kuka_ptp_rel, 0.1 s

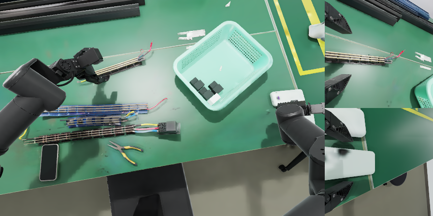R joints -57 -72 112 -58 -172 -25 -39, 232 -825 20, -13 -66 -74, -98 19 0, 98. L joints -59 26 -67 -85 8 50 -35, 612 35 124, 44 -39 -81, -90 -27 -36, 100. Camera 234 -161 808, 20 -4 -98, -17 -99 0

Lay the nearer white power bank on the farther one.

R: PTP_REL {A1 0.09, A2 0.03, A3 -0.03, A4 -0.02, A5 -0.07, A6 -0.06, A7 0.03}
R: GRIP(97.9)
L: GRIP(99.7)
